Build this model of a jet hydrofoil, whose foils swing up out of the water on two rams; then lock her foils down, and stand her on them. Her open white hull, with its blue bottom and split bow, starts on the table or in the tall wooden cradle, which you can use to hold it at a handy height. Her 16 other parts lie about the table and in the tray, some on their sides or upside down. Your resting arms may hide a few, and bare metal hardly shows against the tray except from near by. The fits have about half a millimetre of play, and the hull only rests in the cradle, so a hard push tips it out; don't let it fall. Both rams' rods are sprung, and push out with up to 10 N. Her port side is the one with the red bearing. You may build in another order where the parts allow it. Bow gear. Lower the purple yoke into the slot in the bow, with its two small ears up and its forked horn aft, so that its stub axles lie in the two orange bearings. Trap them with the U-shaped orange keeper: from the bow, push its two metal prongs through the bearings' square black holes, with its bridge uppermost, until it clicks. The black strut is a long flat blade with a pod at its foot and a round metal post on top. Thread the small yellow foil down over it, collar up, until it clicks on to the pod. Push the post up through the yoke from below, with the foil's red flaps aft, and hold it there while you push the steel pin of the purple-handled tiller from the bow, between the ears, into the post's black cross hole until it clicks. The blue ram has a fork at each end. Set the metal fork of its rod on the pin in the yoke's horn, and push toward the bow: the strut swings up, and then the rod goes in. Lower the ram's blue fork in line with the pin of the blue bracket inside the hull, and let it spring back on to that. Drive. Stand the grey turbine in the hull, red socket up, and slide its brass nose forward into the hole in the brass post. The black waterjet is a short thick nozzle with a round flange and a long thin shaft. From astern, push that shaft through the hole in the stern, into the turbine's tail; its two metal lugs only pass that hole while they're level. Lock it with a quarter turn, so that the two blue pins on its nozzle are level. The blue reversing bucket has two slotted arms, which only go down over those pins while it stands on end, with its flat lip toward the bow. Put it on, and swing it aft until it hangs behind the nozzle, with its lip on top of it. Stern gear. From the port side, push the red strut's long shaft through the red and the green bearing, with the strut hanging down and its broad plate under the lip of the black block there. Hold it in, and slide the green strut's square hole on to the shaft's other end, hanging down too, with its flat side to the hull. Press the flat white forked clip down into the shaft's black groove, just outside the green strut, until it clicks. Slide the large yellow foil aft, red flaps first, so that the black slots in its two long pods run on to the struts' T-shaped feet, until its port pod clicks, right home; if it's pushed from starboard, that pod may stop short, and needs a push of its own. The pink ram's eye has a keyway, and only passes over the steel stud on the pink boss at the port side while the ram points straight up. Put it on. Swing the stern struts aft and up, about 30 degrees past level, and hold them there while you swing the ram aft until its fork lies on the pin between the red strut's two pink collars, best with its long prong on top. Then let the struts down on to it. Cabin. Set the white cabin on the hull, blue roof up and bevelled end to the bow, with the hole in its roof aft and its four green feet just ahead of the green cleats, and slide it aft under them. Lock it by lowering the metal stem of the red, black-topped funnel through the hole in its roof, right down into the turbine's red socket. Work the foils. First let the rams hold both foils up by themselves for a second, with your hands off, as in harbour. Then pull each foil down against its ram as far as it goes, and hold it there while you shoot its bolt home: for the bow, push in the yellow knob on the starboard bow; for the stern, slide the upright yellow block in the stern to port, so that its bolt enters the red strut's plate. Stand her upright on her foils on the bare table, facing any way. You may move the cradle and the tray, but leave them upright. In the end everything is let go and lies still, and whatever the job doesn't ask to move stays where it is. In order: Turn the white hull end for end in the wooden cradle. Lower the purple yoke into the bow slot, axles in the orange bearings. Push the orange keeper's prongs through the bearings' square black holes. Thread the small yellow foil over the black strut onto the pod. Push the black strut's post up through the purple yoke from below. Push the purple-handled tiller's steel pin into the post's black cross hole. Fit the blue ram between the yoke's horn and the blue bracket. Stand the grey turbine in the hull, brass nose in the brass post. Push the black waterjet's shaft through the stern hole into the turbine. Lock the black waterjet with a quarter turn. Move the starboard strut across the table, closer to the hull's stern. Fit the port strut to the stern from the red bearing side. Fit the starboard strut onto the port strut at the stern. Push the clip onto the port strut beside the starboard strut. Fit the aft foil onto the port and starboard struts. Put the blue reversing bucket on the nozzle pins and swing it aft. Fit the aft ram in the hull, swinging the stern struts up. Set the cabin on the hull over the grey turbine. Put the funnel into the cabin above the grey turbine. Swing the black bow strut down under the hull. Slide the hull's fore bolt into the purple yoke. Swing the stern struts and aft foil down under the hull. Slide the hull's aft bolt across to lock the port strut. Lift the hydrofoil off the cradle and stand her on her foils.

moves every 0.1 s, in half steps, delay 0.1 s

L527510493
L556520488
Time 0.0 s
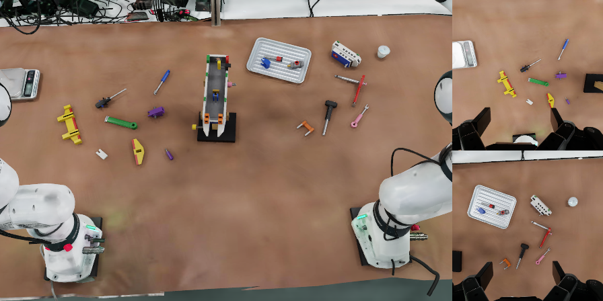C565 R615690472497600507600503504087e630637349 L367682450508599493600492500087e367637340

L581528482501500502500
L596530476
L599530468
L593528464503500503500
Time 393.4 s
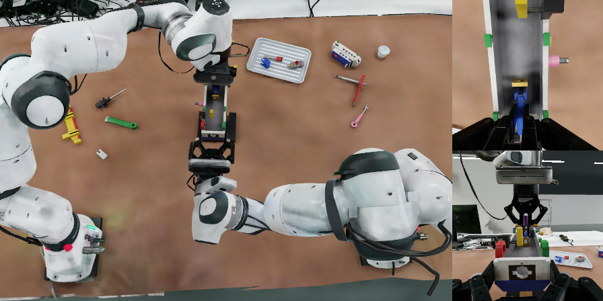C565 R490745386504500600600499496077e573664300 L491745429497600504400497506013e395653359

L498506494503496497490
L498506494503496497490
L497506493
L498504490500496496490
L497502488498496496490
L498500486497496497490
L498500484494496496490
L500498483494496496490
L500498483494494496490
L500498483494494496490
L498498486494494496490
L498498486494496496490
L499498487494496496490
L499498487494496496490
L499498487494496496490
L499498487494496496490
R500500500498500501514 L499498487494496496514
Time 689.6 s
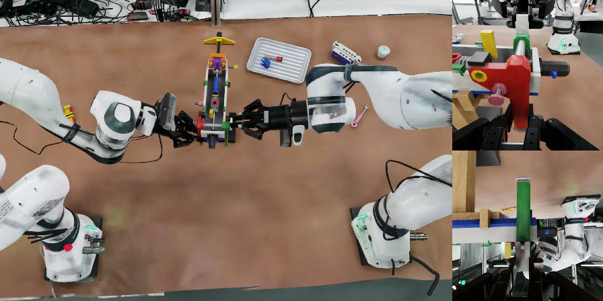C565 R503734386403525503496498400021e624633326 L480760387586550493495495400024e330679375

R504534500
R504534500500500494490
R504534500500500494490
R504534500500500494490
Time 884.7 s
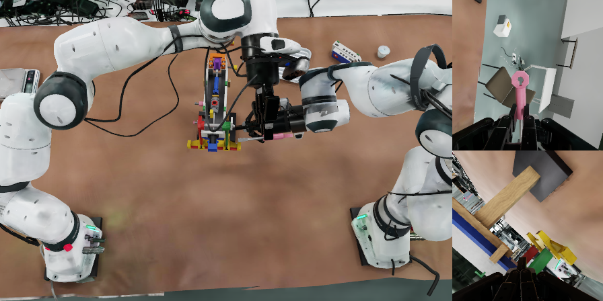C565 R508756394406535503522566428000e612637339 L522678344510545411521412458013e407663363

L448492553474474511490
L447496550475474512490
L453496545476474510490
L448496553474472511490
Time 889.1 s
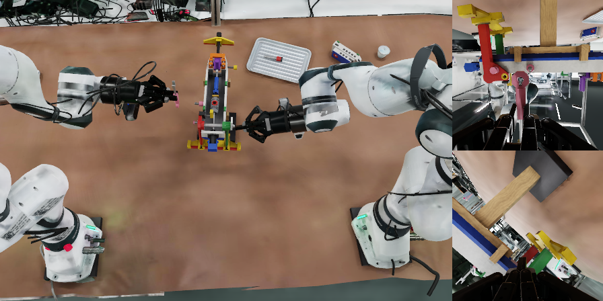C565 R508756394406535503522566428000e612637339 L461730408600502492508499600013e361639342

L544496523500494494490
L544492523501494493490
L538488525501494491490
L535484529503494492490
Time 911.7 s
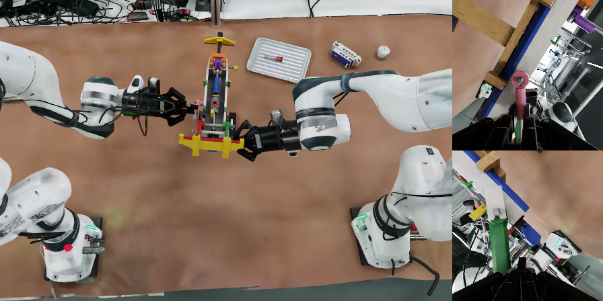C565 R497734367406534503522567429000e633633333 L477738400600504491508414551013e363641348

L496510495536500492490
L497510497536500492490
L497508497531500492490
L497508499527500491490
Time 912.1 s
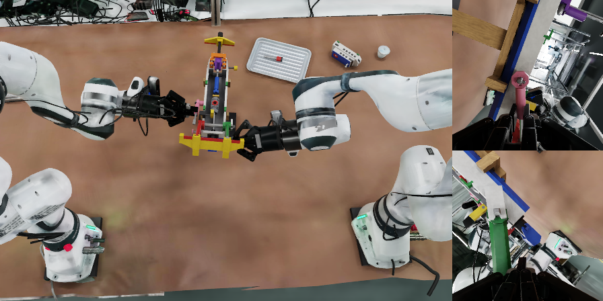C565 R497734367406534503522567429000e633633333 L477740399599505491508407535013e363641349

L496508500525500492490
L497508499522498491490
L498506501518498491490
L498504501511496491490
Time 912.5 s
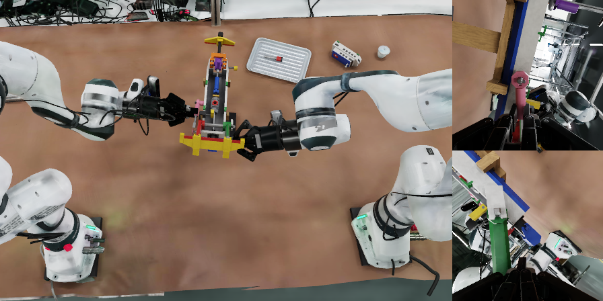C565 R497734367406534503522567429000e633633333 L476741398599506491508403523013e364642349

L498502501507496491490
L499500503503496492490
L497500503501496493490
L497500503501496493490
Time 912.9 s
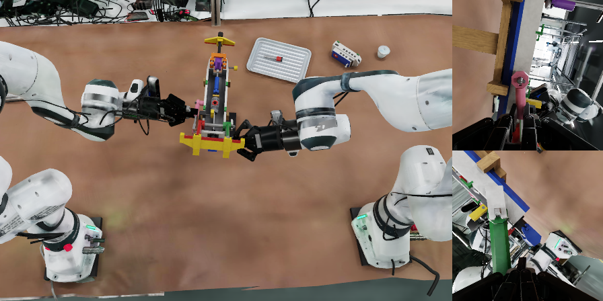C565 R497734367406534503522567429000e633633333 L476741398599506491507402520013e363642350

L499500503501496493490
L499500503501496493490
L497500503501496493490
L499500503503496492490
L498502501506496493490
L498502501505496491490
L499500503503496492490
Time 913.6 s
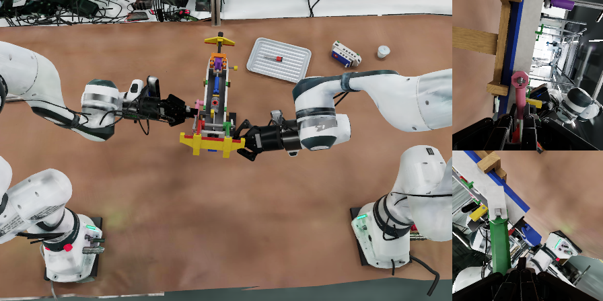C565 R497734367406534503522567429000e633633333 L476741398599506491507402518013e363642350

L499500503503496492490
L499500503501496493490
L498502501505496491490
L498502501508498493490
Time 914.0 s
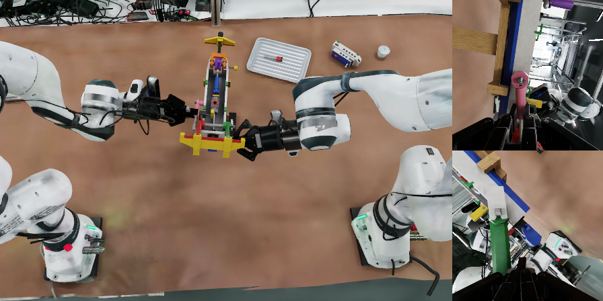C565 R497734367406534503522567429000e633633333 L476742398599506491507402518013e363642350

L498502501508496493490
L498502501505496491490
L498502501503496492490
L498502501503496492490
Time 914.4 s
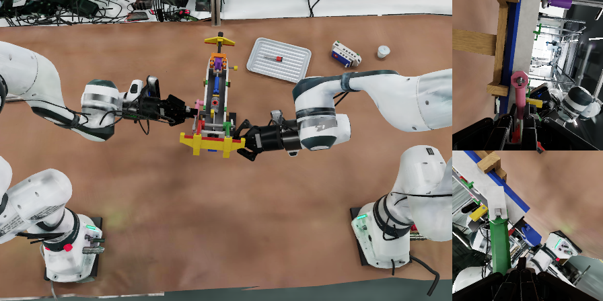C565 R497734367406534503522567429000e633633333 L476742398599506491507402516014e363642350

L498502501503496492490
L498502501503496492490
L498502501503496492490
L498502501503496492490
L499502503501498493490
L499500503
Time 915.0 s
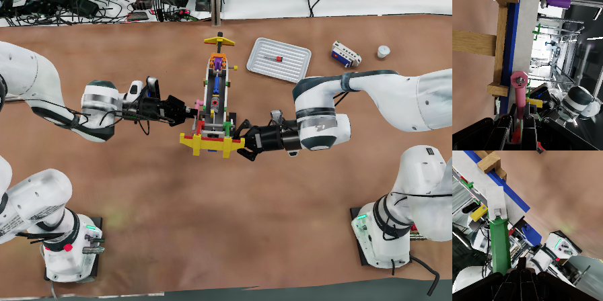C565 R497734367406534503522567429000e633633333 L476742398600505492506401515014e363642351

L498498501500502496490
L499498503
hold
hold
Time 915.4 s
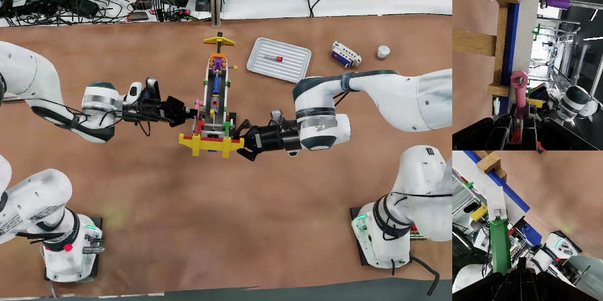C565 R497734367406534503522567429000e633633333 L476742398600502492504401515014e361644352

L499496503
L498496501
L498496501
L498496501
L499496503
L498496501
L498496501
L498498501504504500490
L498500501506504500490
L498500501506504500490
L498500501506504500490
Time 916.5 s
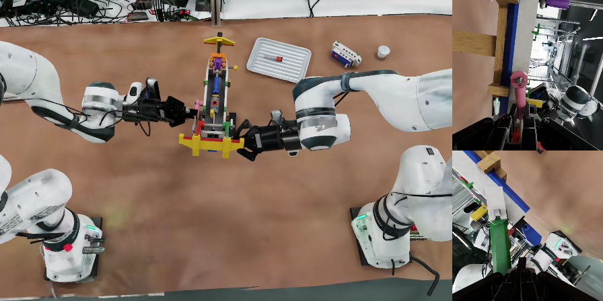C565 R497734367406534503522567429000e633633333 L476742398600502492503401514014e361644353

hold
hold
hold
L498498501504504500490
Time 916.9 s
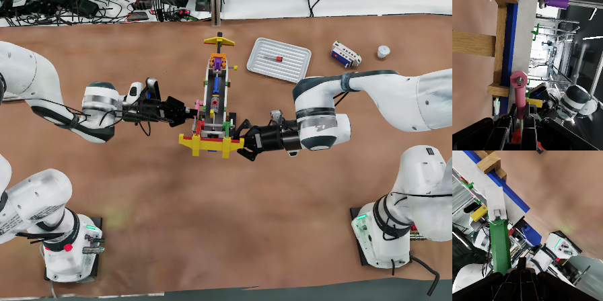C565 R497734367406534503522567429000e633633333 L476742398600502492503401513014e360644353

L496498502503506501490
L496498502503506501490
hold
hold
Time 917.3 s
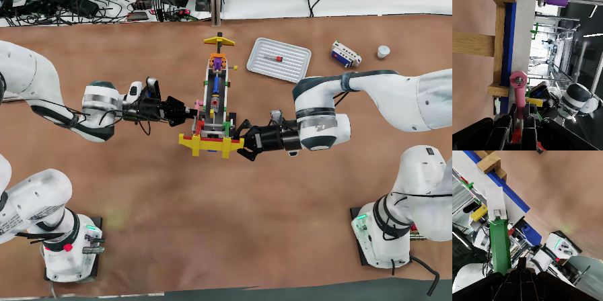C565 R497734367406534503522567429000e633633333 L476742398600502491503401512014e360644353

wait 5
L499498503500500500490
L499498503500498500490
hold
hold
hold
hold
L501498502
L501498502500494500490
hold
hold
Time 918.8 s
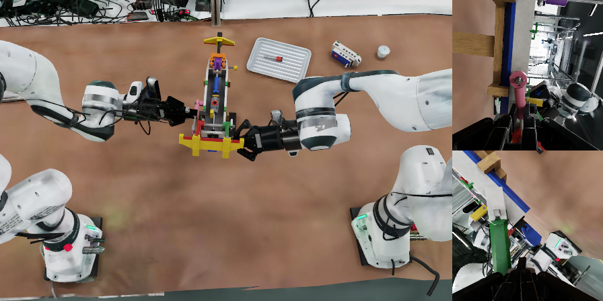C565 R497734367406534503522567429000e633633333 L476742398600502490503401511014e360644354

hold
hold
hold
hold
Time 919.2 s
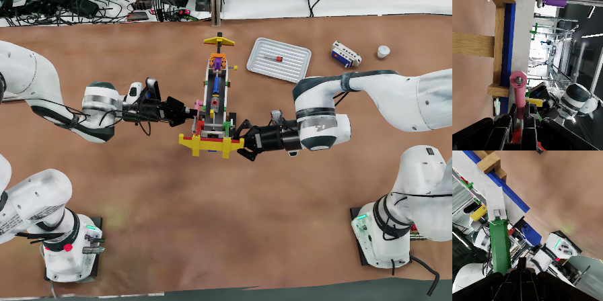C565 R497734367406534503522567429000e633633333 L476742398600501492502401511014e360644354

hold
hold
hold
hold
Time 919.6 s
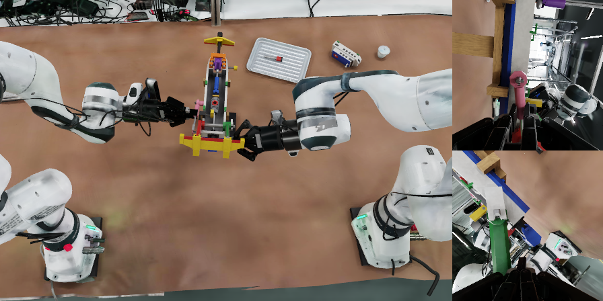C565 R497734367406534503522567429000e633633333 L476742398600501493502401512014e360644353

hold
hold
hold
hold
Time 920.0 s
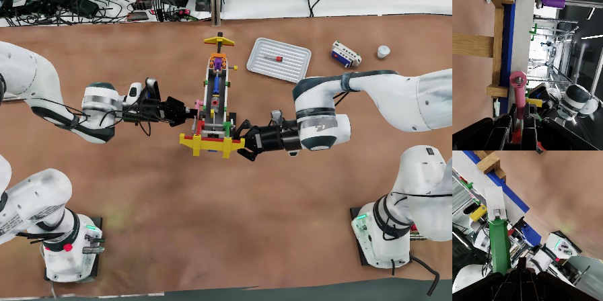C565 R497734367406534503522567429000e633633333 L476742398600502493503401511014e361644352

L501502502498498501490
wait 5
L503502501498496501490
hold
hold
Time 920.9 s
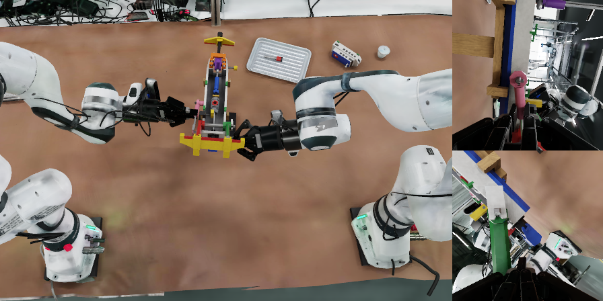C565 R497734367406534503522567429000e634633333 L476742398600502494503401512014e361643352

hold
hold
hold
hold
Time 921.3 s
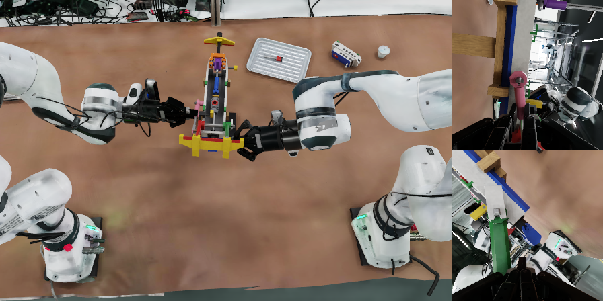C565 R497734367406534503522567429000e633633333 L476742398600503495503401512014e362643351

L500500500504500500490
hold
L500502500508500499490
L500502500511500500490
L500502500509500501490
L500502500509500501490
L500502500508500499490
L500502500508500499490
L500502500508498499490
L502502499506498500490
L502502499506496500490
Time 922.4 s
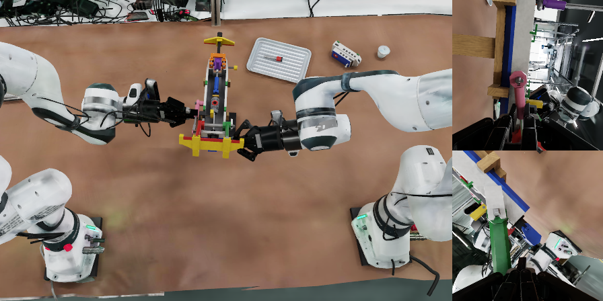C565 R497734367406534503522567429000e633633333 L476742398600503495503401511014e362643351

L503500501506496500490
L502500499506498500490
L502500499507498501490
L500500500506500500490
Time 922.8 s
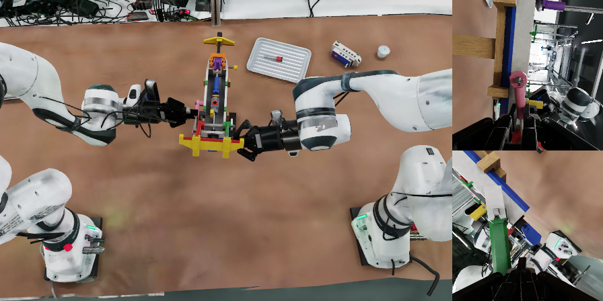C565 R497734367406534503522567429000e633633333 L477743398600503497503401511014e362643351

hold
hold
hold
L500500500
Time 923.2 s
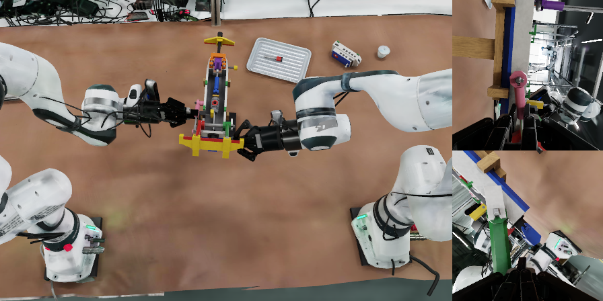C565 R497734367406534503522567429000e633633333 L477743398600503497503401510014e362643351

L500500500502498499490
hold
L502500499502496499490
hold
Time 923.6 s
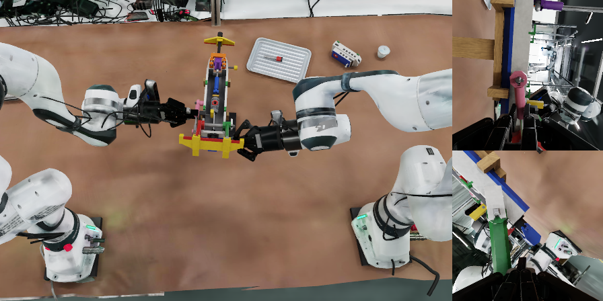C565 R497734367406534503522567429000e633633333 L477743398600503498503400509014e362643351

hold
hold
hold
hold
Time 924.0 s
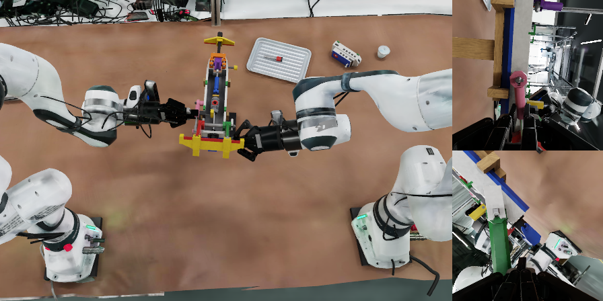C565 R497734367406534503522567429000e633633333 L477743398600503499503400509014e362642351

hold
hold
hold
hold
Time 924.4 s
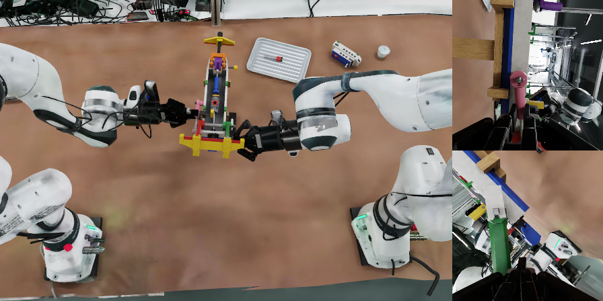C565 R497734367406534503522567429000e633633333 L477743398600503499503400508014e363642350

hold
hold
L500500500502502499490
L500502500
L500502500504502500490
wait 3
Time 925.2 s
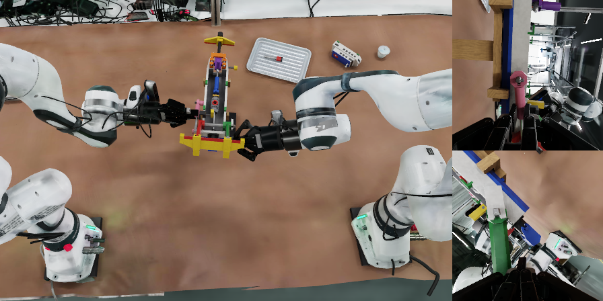C565 R497734367406534503522567429000e634633333 L477743398600503499503400506014e363642350

hold
L500502500500502500514
L500502500500502500512
L500502500500502500512
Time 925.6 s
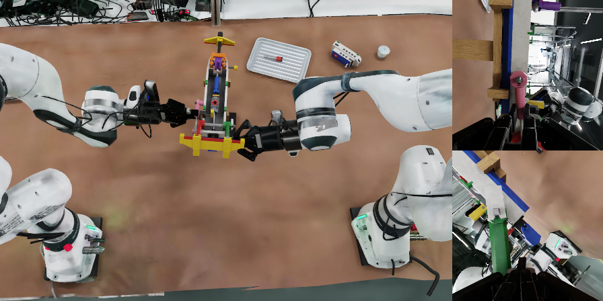C565 R497734367406534503522567429000e634633333 L477743398600503499503400506017e363642350

L499502498500502500505
L498504496
L498506494
L498506494
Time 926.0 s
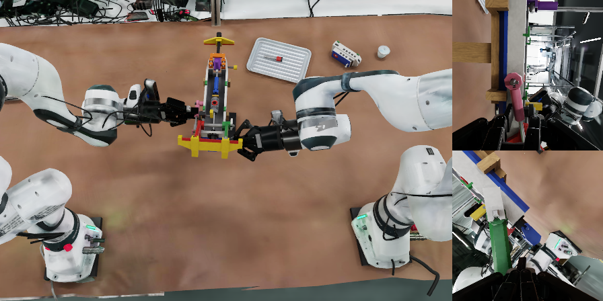C565 R497734367406534503522567429000e634633333 L477742399600503499503400505026e363642350

L498506494
L498506494
L498506494
L498506494
L498506494
L498506494
L486504497
L473502498
R500514496 L461500499
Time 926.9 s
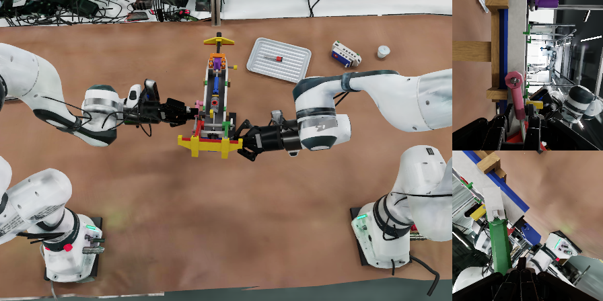C565 R497734367406534503522567429000e634633333 L477743398600503498503400504026e362642350

R503526490 L452496500
R502540488 L448494500
R501554487 L449494497
R500564489 L448496495
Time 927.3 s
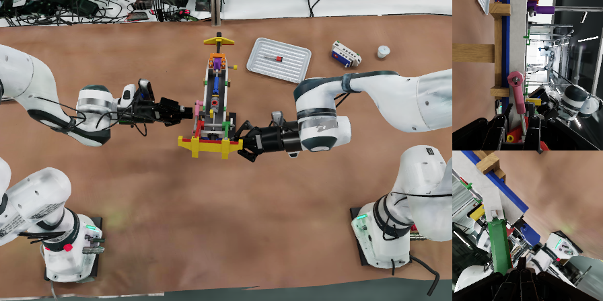C565 R498735367406533504521567429000e633633333 L471742399600501498501400504026e361642349

R498570494 L449496493
R499572503 L463498494
R499570509 L475500493
R499556513 L486500493
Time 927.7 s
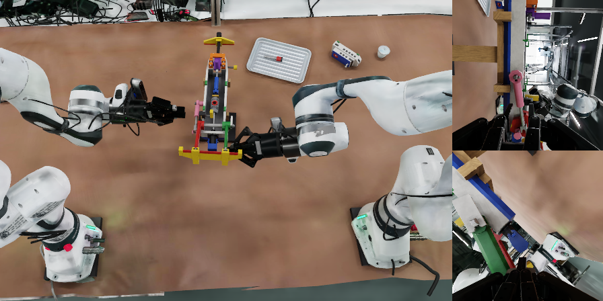C565 R498741365406533503522567429000e628633333 L466741399600502499502400504026e361640346

R500550515 L491500493
R500544517 L491498495
R500540517 L491498495
R500534515 L491498495
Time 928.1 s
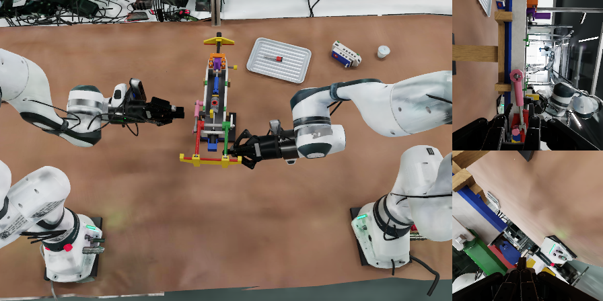C565 R498747366406534503522567429000e623634333 L465742399600502499502400504026e362640345

R499532513 L491500495
R499532513 L491500495
R499532513 L491500495
R498534516 L492500497
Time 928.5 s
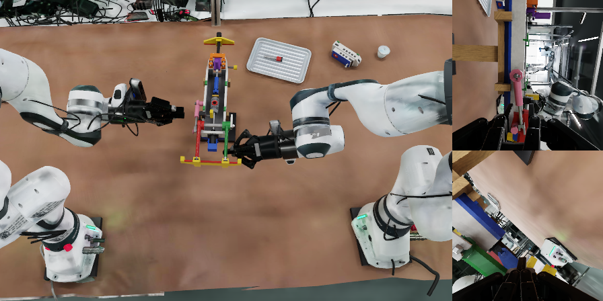C565 R498749367406534503521567429000e621634333 L465741399600502498502400504026e362640345

R499532513 L492500497
R497526510 L492500497
R496522506 L492500497
R497518503 L492500497
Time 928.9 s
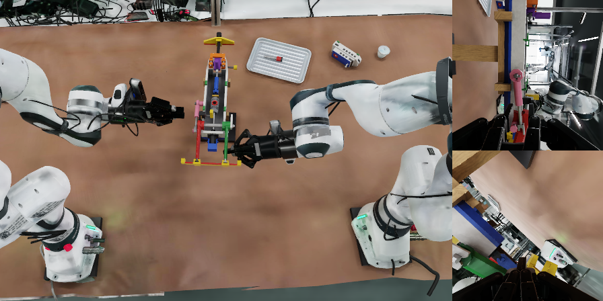C565 R498751369406534504521567429000e619635334 L465741399600502498502400504026e362640345

R497516503 L492500497
R497516503 L494500496
R497516503 L495500498
R497516503
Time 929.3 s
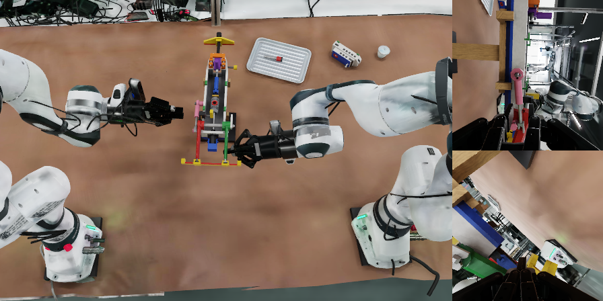C565 R498751369406534504521567429000e619635334 L464742398600503498503400506026e363639344

R497516503
R496516502
R496512502
R495508498
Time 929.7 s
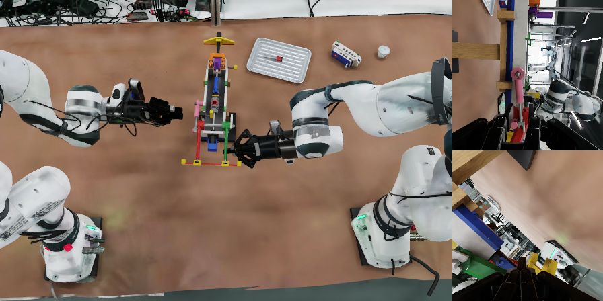C565 R498752370406534504521567429000e617635334 L464742398600504498504400506026e364639343

R496504495
R496500495
R498500494
R498500494
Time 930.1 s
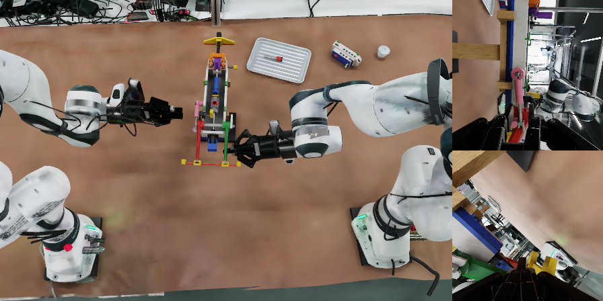C565 R498753370406534504521567429000e616635334 L464742398600504498504400506026e364639343

R498500494
R498500494
R498500494
R498500494
R498500494
R498500494
R498500494
R498500496
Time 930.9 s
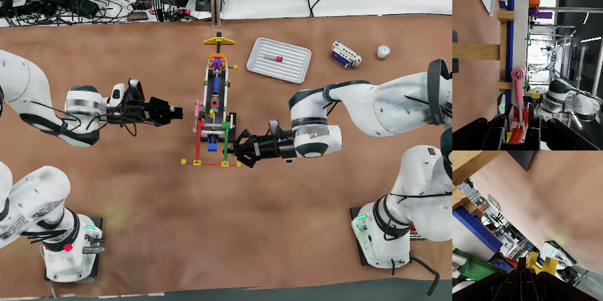C565 R498753370406534504522567429000e616635334 L464742398600504498504400506026e364639343

R498502496
hold
hold
hold
R498490494497502499500 L502500499499498498524
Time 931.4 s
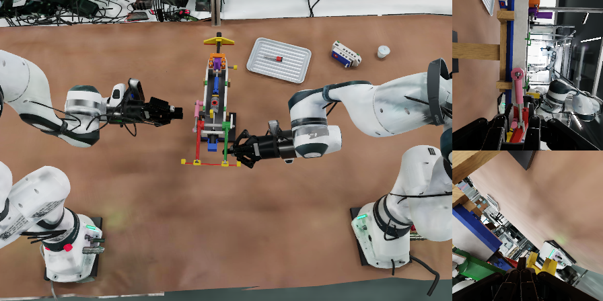C565 R497753369406534503522568430000e616635334 L464742398600503498504400506026e364639343

R495478489 L501500502499498498524
R495466483 L501500502499498498522
R499454481497504497500 L501500502500498500510
R504440483496506500500
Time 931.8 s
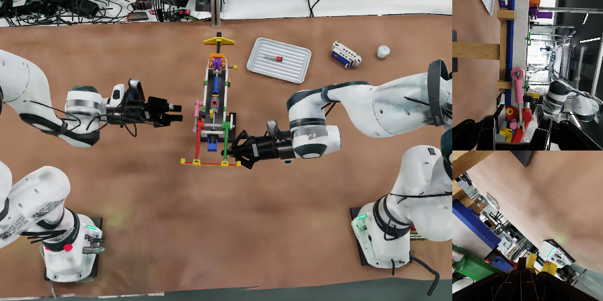C565 R496752368406534502523568430000e617635333 L464741398600503498503400506050e364639343

R507428484496506500500
R511424489496506502500
R512424493496506502500
R514430497496506502500
